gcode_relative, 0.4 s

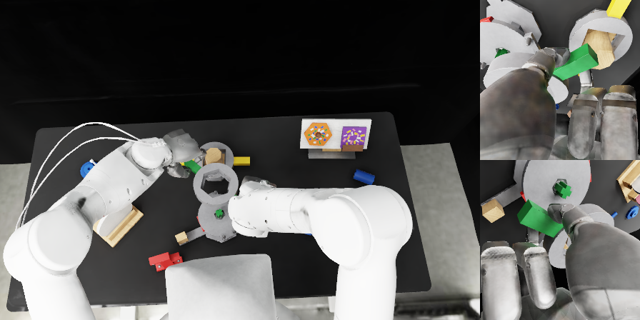R 428 -55 153, -12 28 -95, -66 69 28, 21, tips -53 -77 196, -50 -106 196, -30 -76 98, -10 -80 91, 9 -86 81. L 555 67 153, 5 -4 -100, 78 -62 6, 20, tips -44 82 191, -44 110 192, -25 80 97, -5 82 92, 13 87 82. Camera 69 -34 1240, 41 -3 -91, -10 -99 -2

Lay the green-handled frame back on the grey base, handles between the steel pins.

T1 G91 G1 X-18.1 Y7.1 Z-7.1 A-0.2 B-0.1 C-6.4 S0.0
T2 G91 G1 X-5.5 Y-7.7 Z-7.6 A-0.3 B-0.7 C-6.3 S0.0
